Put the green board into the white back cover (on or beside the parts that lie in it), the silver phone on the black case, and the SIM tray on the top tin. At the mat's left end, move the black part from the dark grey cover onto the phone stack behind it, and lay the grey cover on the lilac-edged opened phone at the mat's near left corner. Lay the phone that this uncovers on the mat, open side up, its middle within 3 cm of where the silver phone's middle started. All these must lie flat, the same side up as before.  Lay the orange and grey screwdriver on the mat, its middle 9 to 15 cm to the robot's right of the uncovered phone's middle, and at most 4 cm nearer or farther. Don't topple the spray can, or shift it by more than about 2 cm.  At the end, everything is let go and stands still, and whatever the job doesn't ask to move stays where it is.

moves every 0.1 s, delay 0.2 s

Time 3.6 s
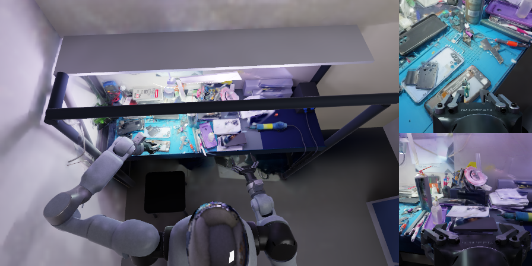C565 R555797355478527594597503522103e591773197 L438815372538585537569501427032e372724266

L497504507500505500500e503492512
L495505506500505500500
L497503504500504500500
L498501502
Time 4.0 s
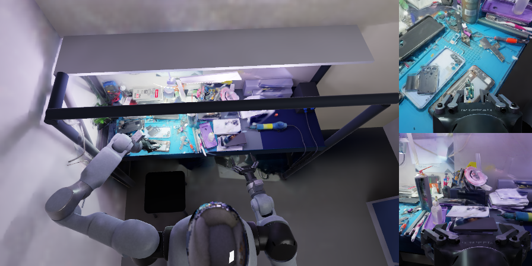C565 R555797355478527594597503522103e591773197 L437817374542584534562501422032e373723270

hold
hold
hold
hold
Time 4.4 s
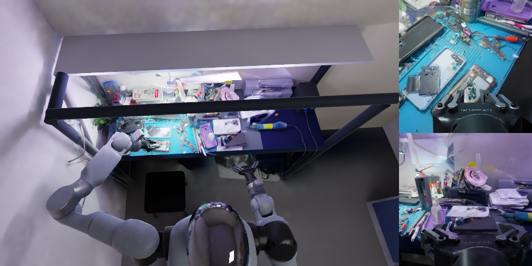C565 R555797355478527594597503522103e591773197 L436817374542585533561501421032e374723271

L502503501
L503506502
L503507502
L502507501
L502507502
L503508502
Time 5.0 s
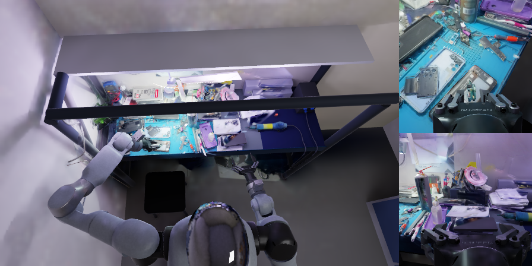C565 R555797355478527594597503522103e591773197 L438819375542585533561501421032e374724272

L503507502e502497506
L502507501e501495506
L499507501
L499506500
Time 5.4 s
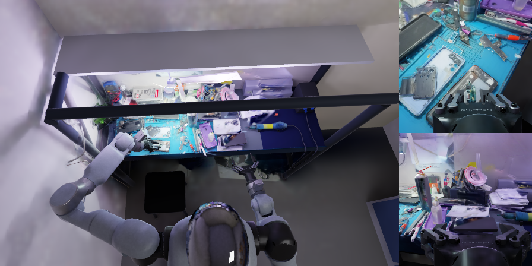C565 R555797355478527594597503522103e591773197 L439822376542585533561501421032e375724274

L499504500
L500504500
L500504500
L500504500
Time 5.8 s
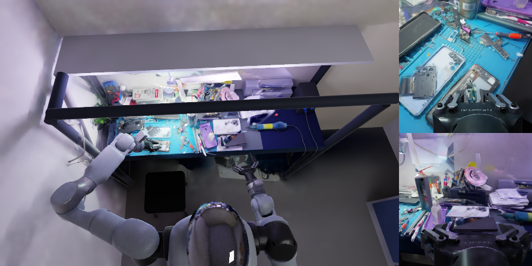C565 R555797355478527594597503522103e591773197 L439824376542585533561501421032e375724275

L500504500
L500504500e501494504
L500500500
L500500500
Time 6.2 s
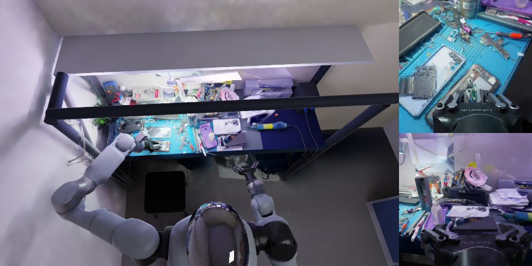C565 R555797355478527594597503522103e591773197 L439824376542584533561501421032e375723275

hold
hold
L500501500500500499469
L500501500500500499469
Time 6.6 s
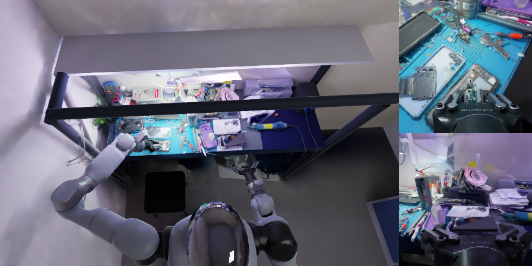C565 R555797355478527594597503522103e591773197 L439824376542584533561501421032e375722276

L499501499500500500479
L499501499500500500483
L500500499500500500483
L500500499500500500483
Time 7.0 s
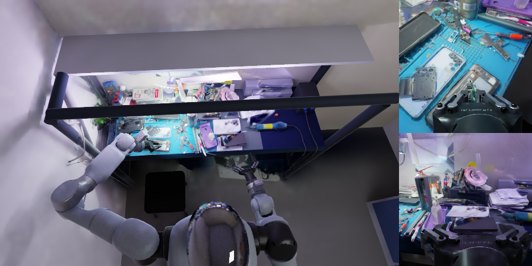C565 R555797355478527594597503522103e591773197 L439824377543584533561501421019e375722276

L500496499
L499492500
L500485501
L501480502
L502485502
L501492502
